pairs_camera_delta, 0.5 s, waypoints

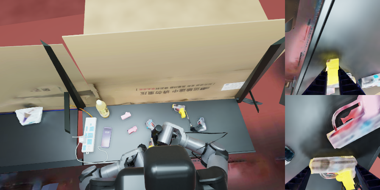R 77 324 1320, -11 39 91, 25 90 -36, 85. L 29 367 1300, 12 15 98, -51 -84 18, 22. Camera 1367, 0 -37 -93

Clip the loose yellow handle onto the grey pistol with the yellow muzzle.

R: position x=+0 y=+2 z=+5 rotation rx=+0.0 ry=+0.2 rz=+0.0 grip=-40 | L: position x=+0 y=+2 z=+5 rotation rx=+0.8 ry=+0.0 rz=-0.1 grip=-22
